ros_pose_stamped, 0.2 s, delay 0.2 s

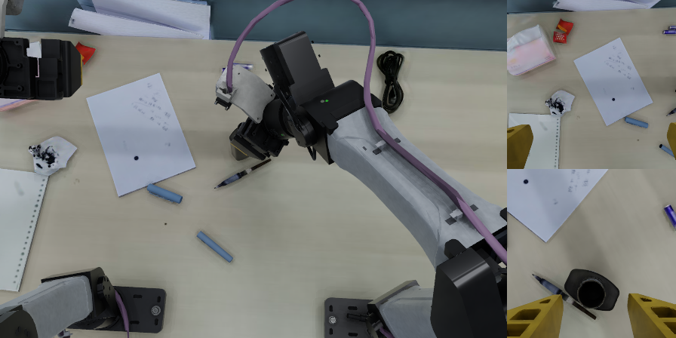R 291 6 130, 24 50 -83, 90 -43 0, 45. L 273 271 315, 46 -2 -89, -1 -100 2, 94. Camera 14 -15 796, 29 2 -96, 5 -100 0
right_pose: {position: {x: 0.2908, y: 0.0059, z: 0.1298}, orientation: {x: -0.808, y: -0.513, z: -0.245, w: 0.154}}
right_gripper: {position: 0.0450}
left_pose: {position: {x: 0.2725, y: 0.2709, z: 0.3148}, orientation: {x: 0.972, y: -0.001, z: 0.234, w: 0.012}}
left_gripper: {position: 0.0944}

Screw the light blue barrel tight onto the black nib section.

right_pose: {position: {x: 0.2864, y: 0.0038, z: 0.1415}, orientation: {x: -0.808, y: -0.513, z: -0.244, w: 0.157}}
right_gripper: {position: 0.0458}
